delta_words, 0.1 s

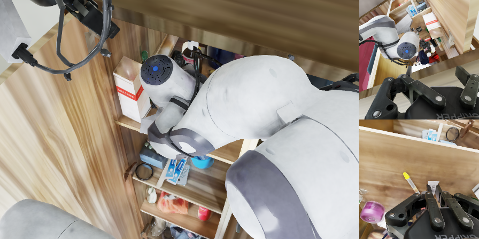R 0 814 587, 14 93 35, -97 7 22, 14. L -135 367 461, 30 85 43, -67 -14 73, 88. Camera 835, 0 82 57, 100 0 0

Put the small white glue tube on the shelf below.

R right 1 up 11 near 4 tipaway 0 close 13
